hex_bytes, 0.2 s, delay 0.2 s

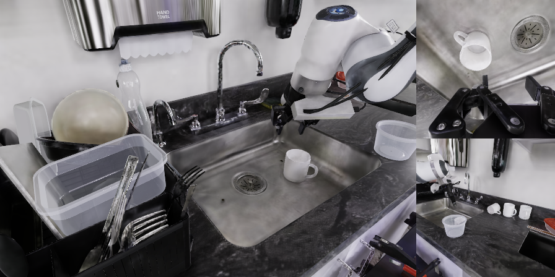R 233 356 632, -4 95 32, -100 -3 -4, 63. Camera 556, -1 51 86, 100 3 0

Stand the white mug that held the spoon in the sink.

8017FC8067FF8138024BB
